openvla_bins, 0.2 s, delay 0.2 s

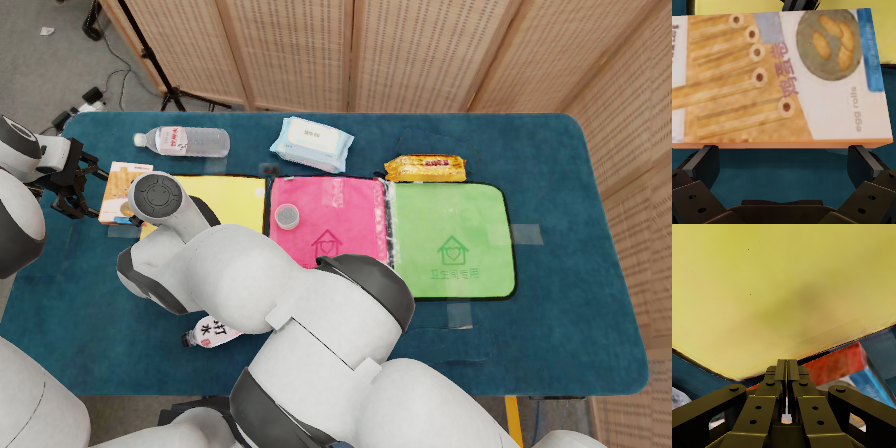R -422 -47 881, -45 -1 89, -59 75 -29, 1. L -541 -65 878, 28 35 90, -1 93 -36, 85. Camera 850, 0 -37 -93

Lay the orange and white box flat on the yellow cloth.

142 137 125 128 128 128 1 142 137 125 128 128 127 255
